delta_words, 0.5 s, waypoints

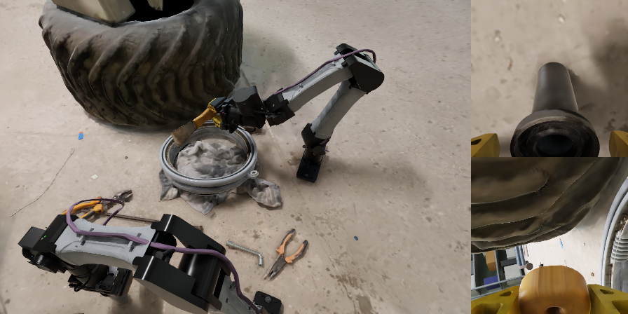R -72 615 722, -79 31 53, 24 95 -20, 35. L -295 697 201, 1 100 -1, 99 -1 -14, 64. Camera 799, 0 76 65, 100 0 0

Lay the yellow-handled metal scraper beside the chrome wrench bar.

R right 0 close 35 L right 7 up 49 away 18 tipaway 3 ccw 5 tipright 3 open 1
